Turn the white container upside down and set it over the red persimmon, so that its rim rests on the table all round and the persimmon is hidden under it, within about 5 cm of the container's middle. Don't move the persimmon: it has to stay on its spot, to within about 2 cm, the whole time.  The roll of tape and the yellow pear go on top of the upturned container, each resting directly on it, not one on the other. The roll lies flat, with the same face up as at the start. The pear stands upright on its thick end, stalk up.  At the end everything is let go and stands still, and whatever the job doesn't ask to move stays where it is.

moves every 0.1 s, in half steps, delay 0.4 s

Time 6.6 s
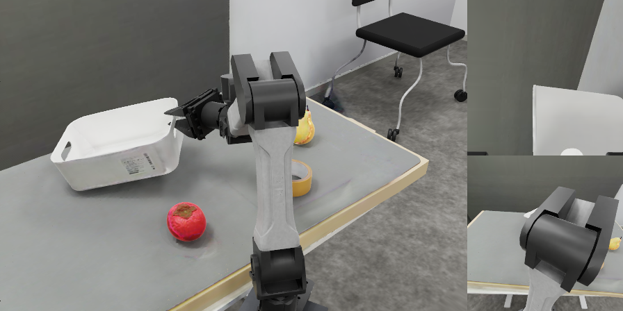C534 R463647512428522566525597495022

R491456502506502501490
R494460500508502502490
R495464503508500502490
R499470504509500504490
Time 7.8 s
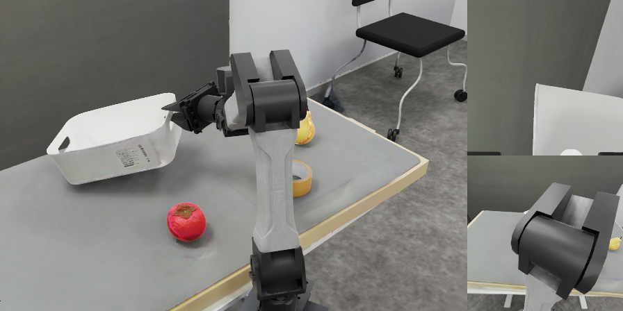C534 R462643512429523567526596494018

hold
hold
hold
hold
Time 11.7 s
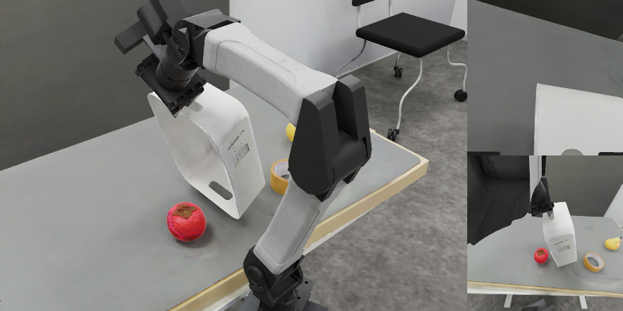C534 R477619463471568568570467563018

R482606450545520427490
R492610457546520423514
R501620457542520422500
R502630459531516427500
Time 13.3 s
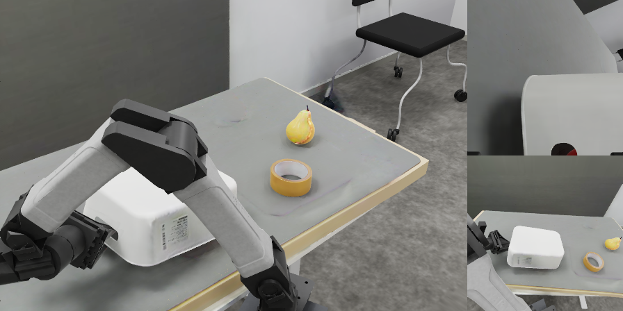C534 R447670435509542590546418534029

R535514507508494461500
R537508507508494461500
R537508507508494461500
R537508507508492461500
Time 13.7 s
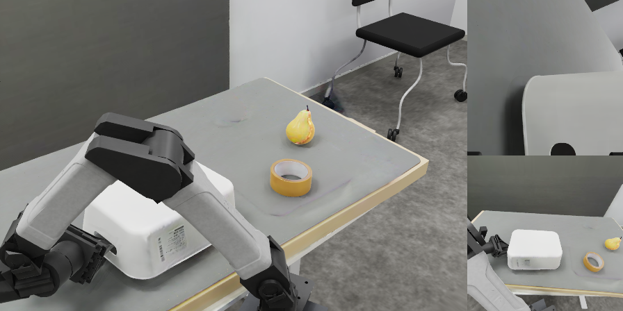C534 R446677434509542590546418534029

R537508507508492461500
R537504507507494463500
R533498508508494469500
R529492507506496475500
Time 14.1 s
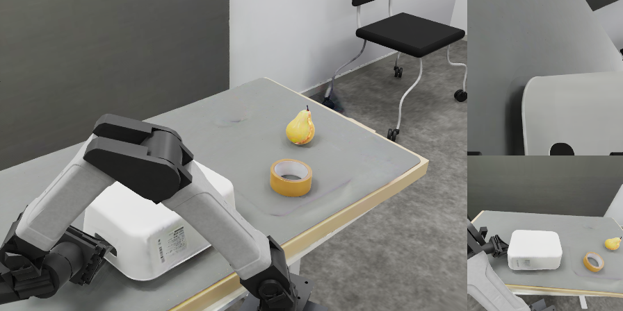C534 R445678434509542590546418534029

R519490505504498484500
R510492502502498492500
R502498500
R500500500
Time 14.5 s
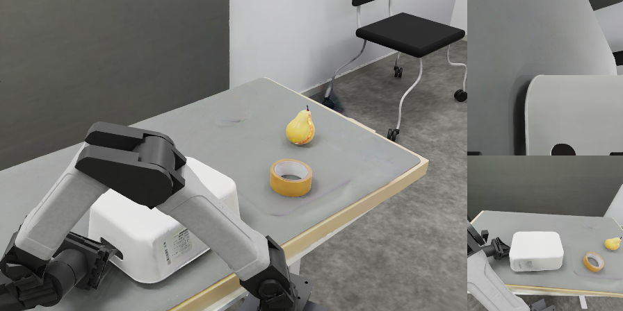C534 R448680435512539591536413533029

hold
hold
hold
hold
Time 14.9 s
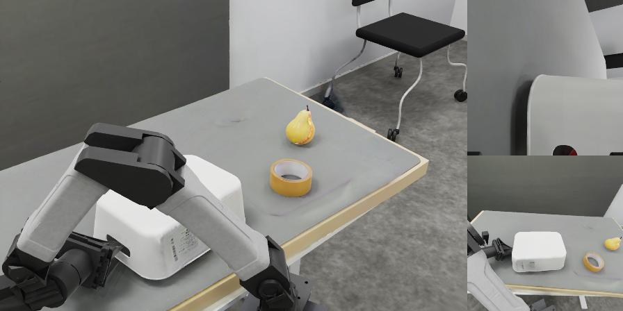C534 R451678435513537592530410532029

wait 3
R499498496500502502500
R502496490500504500500
R495496480
R486496474
R478500466
R477500461
R476498457497504495500
R474496454496504493500
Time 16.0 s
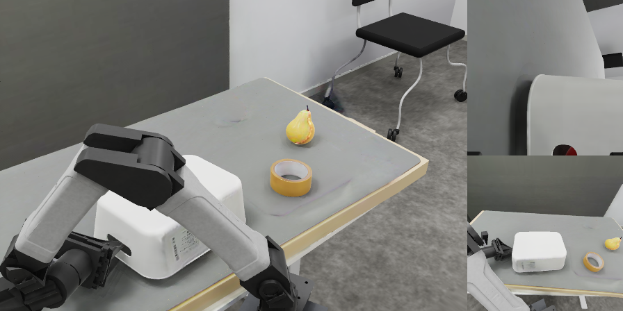C534 R450677434513536592530410531029

R469476453481502503517
R467454452467502514517
R479410486451508531511
R482366516441512547500
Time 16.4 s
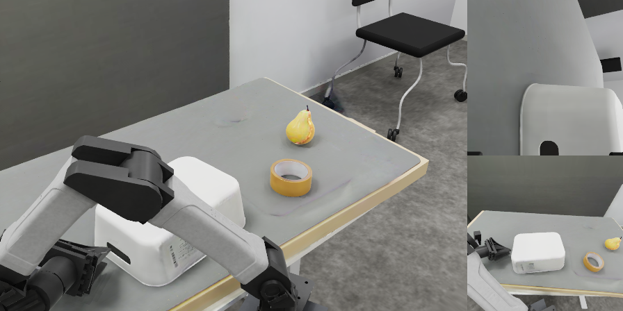C534 R444676429511535593530409530029

R505356563439518555500
R528372600442522551500
R555418619449522539500
R569456619452518527500
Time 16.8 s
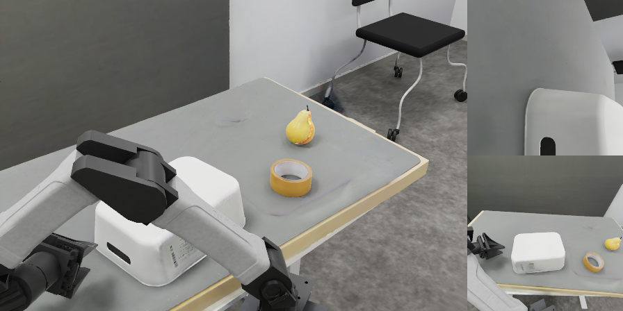C534 R440668424508546589535416540047

R577482610455512524500
R580486609458510527500
R589492605464510530500
R591494604469510533500
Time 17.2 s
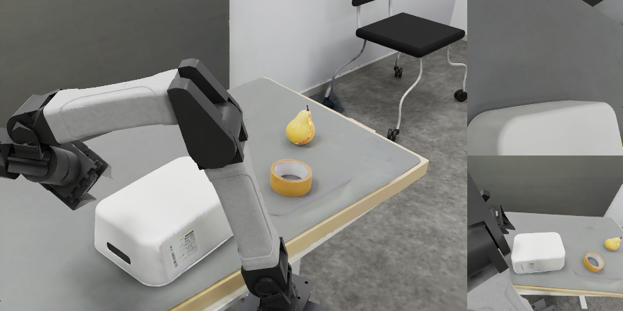C534 R447643443505566575564440548046

R599510597473508532500
R600520593476506531500
R604534586476504531500
R605540582479504534500
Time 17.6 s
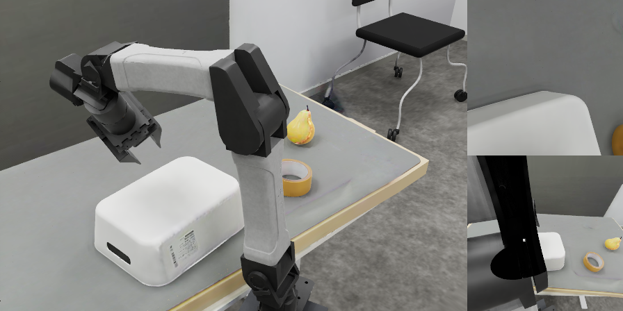C534 R466640463509578562577455545046

R609552575481504536500
R610562569482506537500
R599572556485504535500
R587582547483504533500
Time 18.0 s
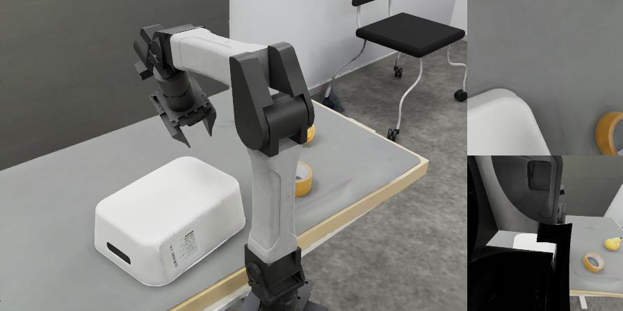C534 R488643479509586550588469537046

R568582532486502531500
R555574526489500528500
R537560518492500525500
R528550513495502521500
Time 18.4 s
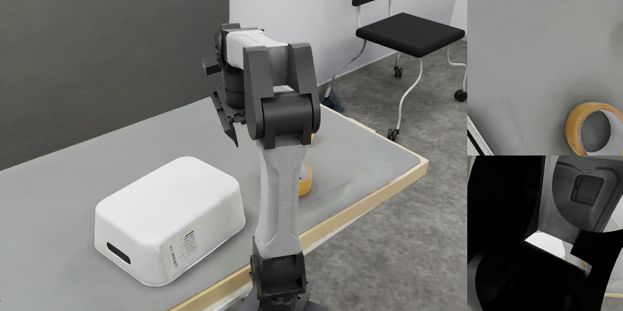C534 R510649488505590543594482527046

R510532511498500516500
R496520509499498514500
R487512509501496513500
R487510509501496511500
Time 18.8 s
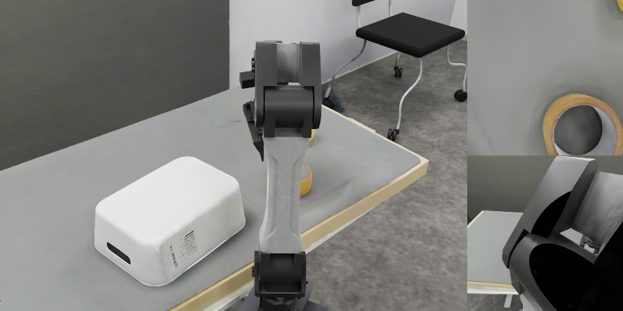C534 R525661490498594533597494522046

R487510509501496511500
R487510509502496509500
R488510507500498508500
R493506504
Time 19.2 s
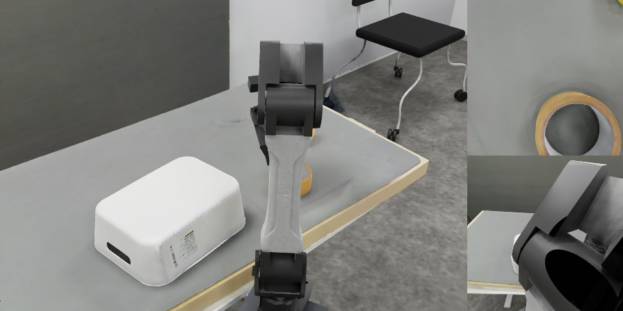C534 R527664490496595532598497521046

R496504501
hold
hold
hold
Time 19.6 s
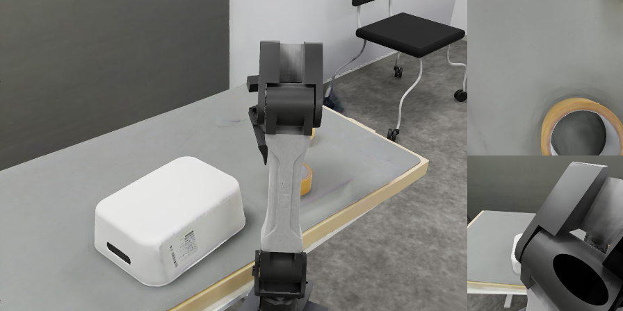C534 R525664491493594533598499522046

hold
R502500509504502499500
R502502517506500500500
R501520527506500500500
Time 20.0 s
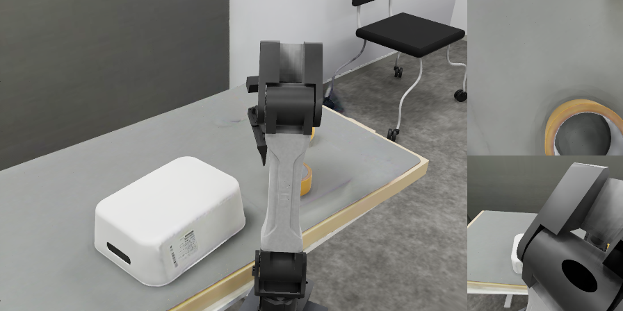C534 R525665491491594533597501523046

R498538531506500500500
R497554528502502499500
R495558521
R494552515500502500500
R497546512
R497538505500502500500
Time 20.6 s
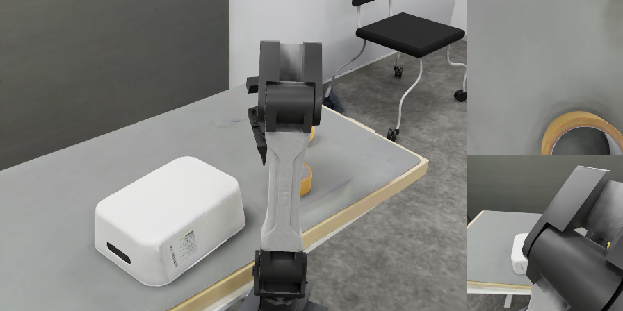C534 R525668495491593535597500523046

R496534499496502499500
R497522497496502499495
R497512497498502500495
R497504497500500498490
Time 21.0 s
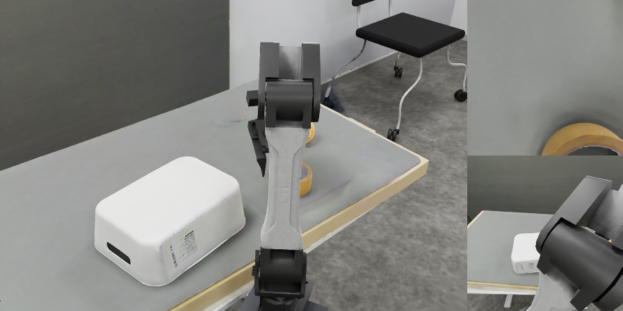C534 R525677496491594534597501522046

R498502500500500498490
R498502500500500498495
R498500500500500498490
R498500500500500498490
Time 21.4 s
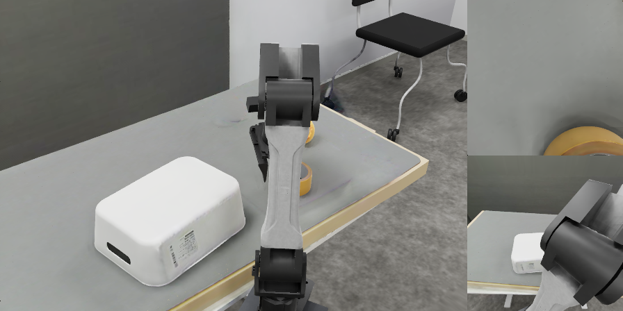C534 R525680496491594533598501522038

R499500498499502498490
R499500498498500500493
R499500498498502500491
R500500498500502500494
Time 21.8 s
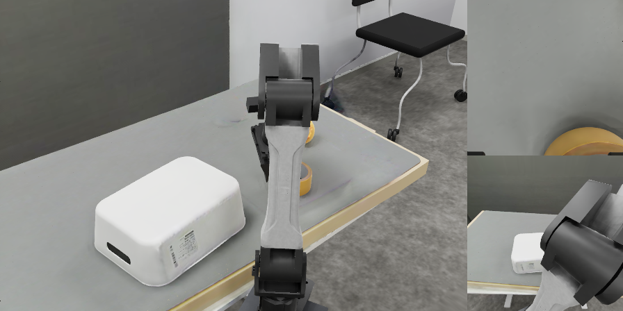C534 R525680496491594533598501522027

R500500498500500500495
R500500498500500500495
R500500498500500500505
hold
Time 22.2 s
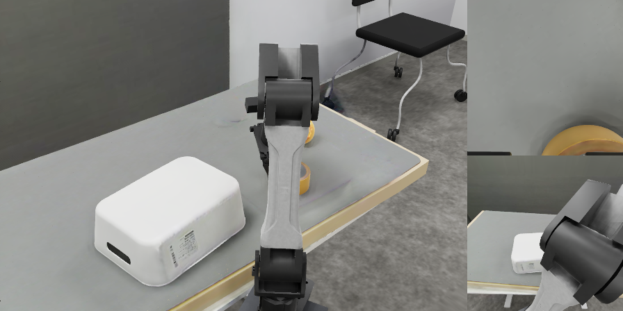C534 R524680496491594533598501522012

hold
hold
R500496485494500500500
R500492475489500501500
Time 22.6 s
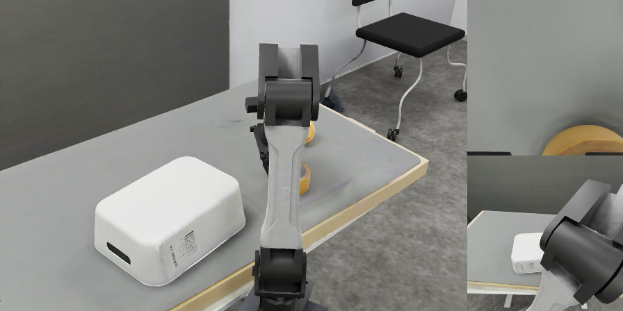C534 R524680496492594533598501522012

R494464467485500500500
R489436460484500500500
R469396459488498499500
R450360471498496500500
R426338475509492498500
R411336469513492499500
R399362452511492499500
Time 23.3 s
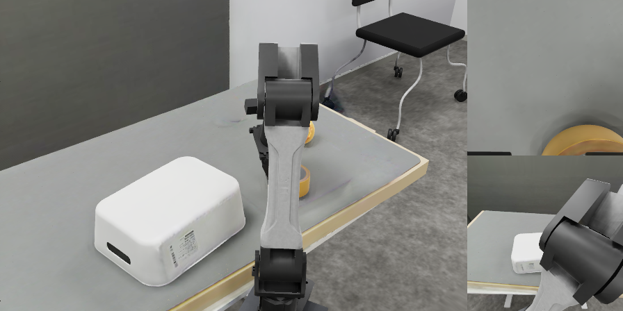C534 R523678491491596526598503522012

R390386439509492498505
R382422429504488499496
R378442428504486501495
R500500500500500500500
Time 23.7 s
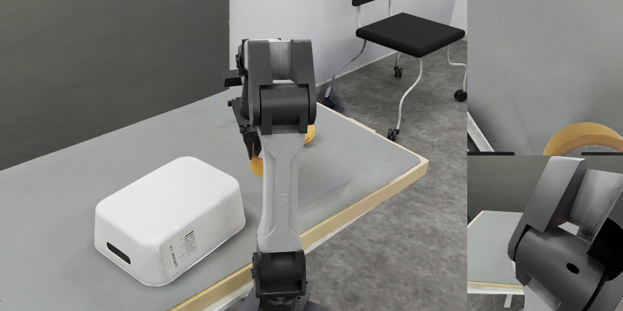C534 R510657489490595529596501528005

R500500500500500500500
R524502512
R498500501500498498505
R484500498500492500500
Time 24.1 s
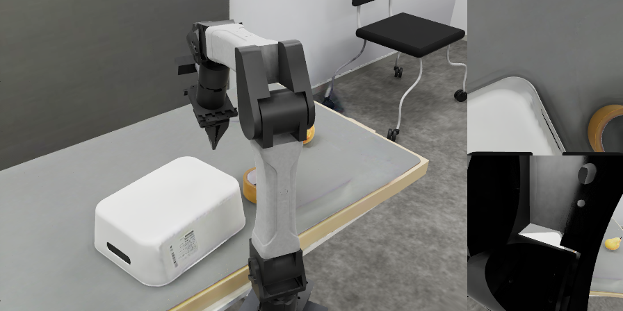C534 R490647478486595530592501540000

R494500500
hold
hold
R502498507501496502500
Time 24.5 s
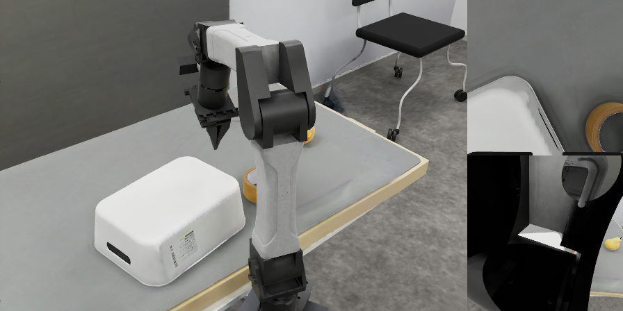C534 R492647479488595530593500537000

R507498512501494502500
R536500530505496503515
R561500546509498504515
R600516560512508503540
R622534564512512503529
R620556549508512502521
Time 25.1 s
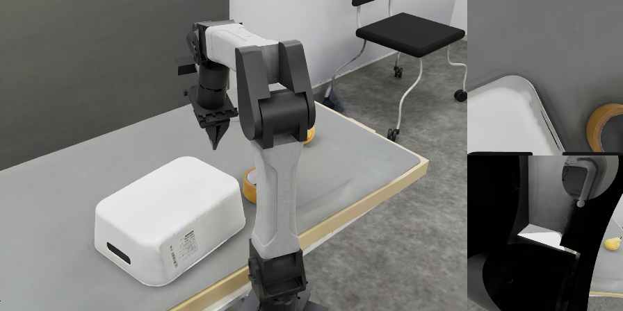C534 R492647479488595530592499539000

R608566538504510501500
R583564523501506502500
R568558517501504502500
R549546510501502502500
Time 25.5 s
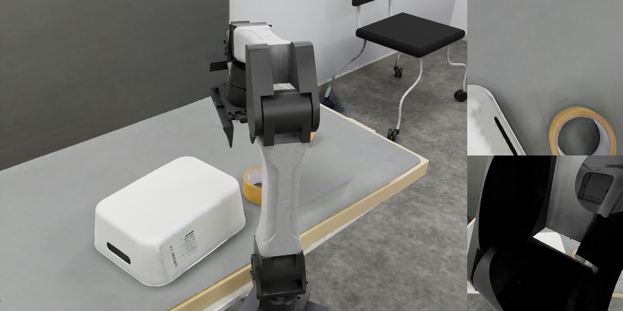C534 R509650486489593535595499531046

R536538503500502502500
R521522505
R511510507
R502502509
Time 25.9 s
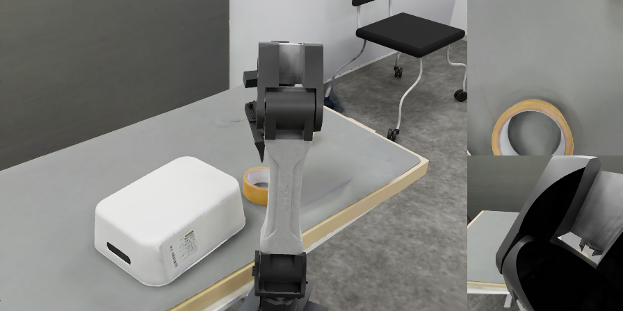C534 R524661487492594533597500523047

R500502508
R500502506
R500502506
R501502504
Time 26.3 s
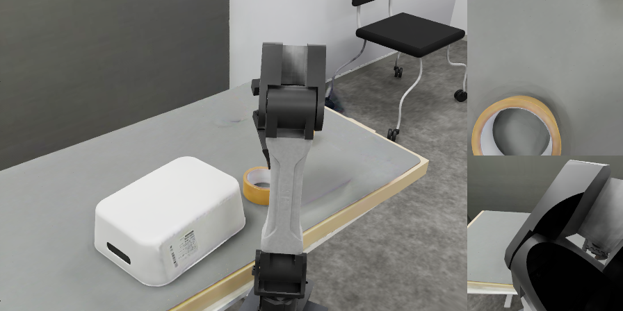C534 R528664487492595532598500522047

hold
hold
hold
hold
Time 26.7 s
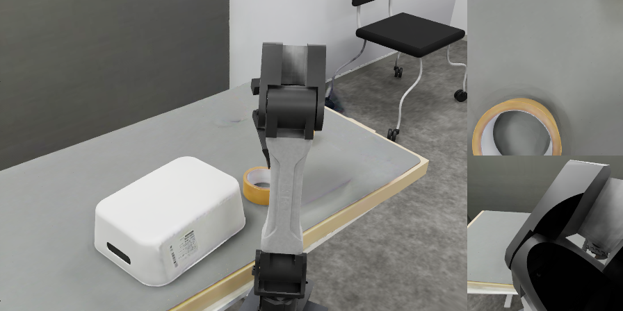C534 R527664488492594533597501523047

hold
R502502509504500501500
R504504517506500500500
R508522527506502500500
R508538533506502500500
R505552528
R500556523500502500500
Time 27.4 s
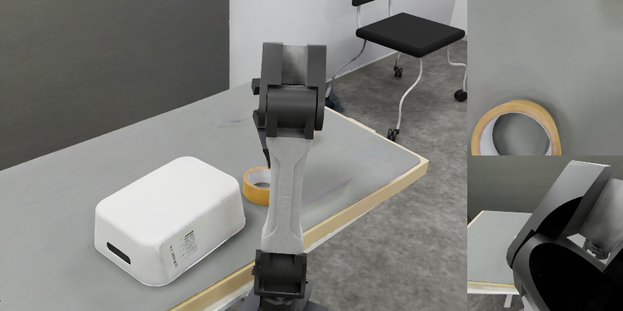C534 R528665489491594533597501523047

R498550516
R498542516
R497534505500502500500
R496530499
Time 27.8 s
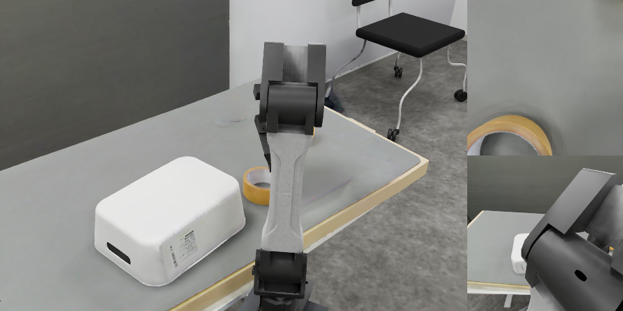C534 R529671492491593535597501522047

R496518499498502500460
R496510499500502500460
R498504501500502500466
R499500504500502500487
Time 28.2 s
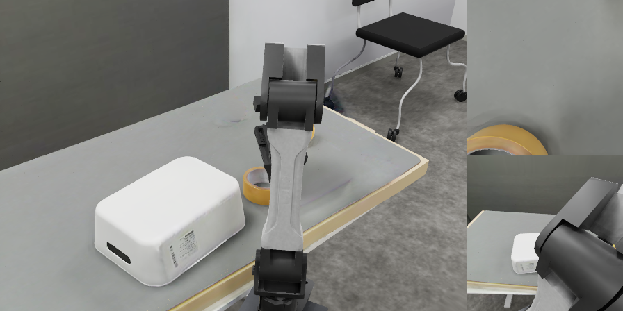C534 R529678493491594533597501522047

R498498501500500500489
R498498501500500500489
R498498501500502500489
hold
